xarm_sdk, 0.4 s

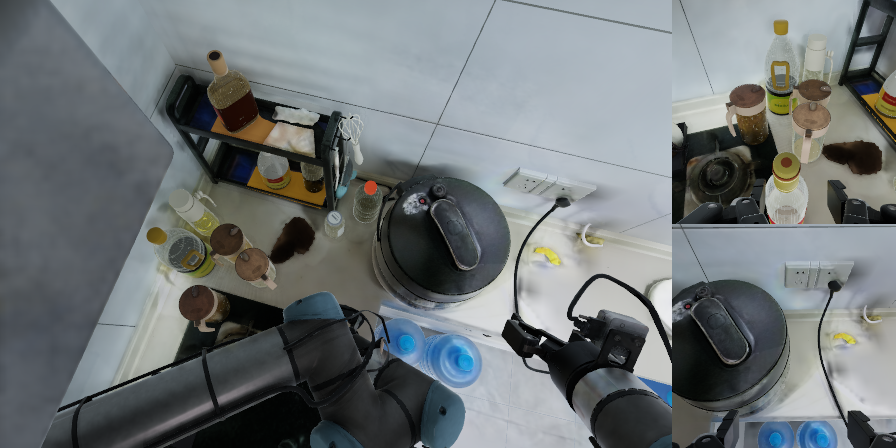R 373 -370 427, 48 -2 -88, -2 -100 1, 87. L 276 -11 283, 21 67 -71, 95 -31 -1, 55. Camera 268 -62 1020, 30 8 -95, 26 -97 0
right.set_servo_cartesian([372.6, -370.2, 427.5, 179.4, -28.7, -1.0])
right.set_gripper_position(848)
left.set_servo_cartesian([276.0, -11.4, 282.7, -179.5, -44.5, 71.9])
left.set_gripper_position(529)

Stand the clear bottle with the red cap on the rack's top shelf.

left.set_servo_cartesian([270.2, -9.8, 280.6, -179.8, -44.7, 72.3])
left.set_gripper_position(528)
